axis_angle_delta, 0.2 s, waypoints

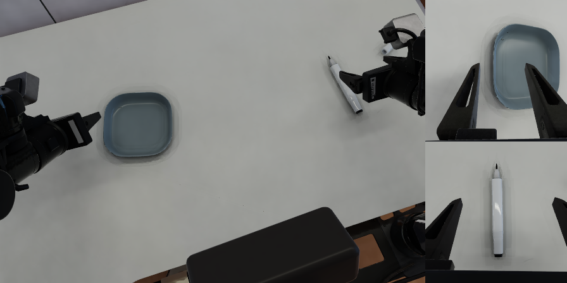R 306 -314 87, 73 2 -69, 3 -100 0, 90. L 362 199 84, 55 -45 -70, -21 -89 41, 46. Camera 80 53 650, 30 -9 -95, -30 -95 0

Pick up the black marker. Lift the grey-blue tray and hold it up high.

right position: 0.0 0.2 -0.8; rotation: 0.02 -0.12 0.99 0.4; gripper: 6.5
left position: 0.2 -0.2 -0.7; rotation: -0.09 -0.05 -0.99 0.4; gripper: 3.6
